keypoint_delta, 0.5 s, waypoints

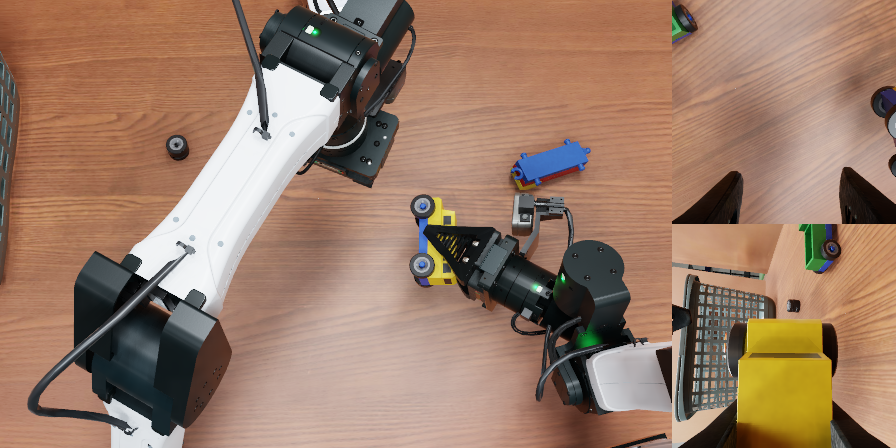R 127 800 262, -81 21 55, 24 97 -1, 31. L 27 722 325, 14 99 9, 90 -9 -42, 42. Camera 916, 2 94 33, 100 -2 0

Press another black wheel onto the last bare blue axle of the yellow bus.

R500499500507531499492470500 L555515486511493486531503460
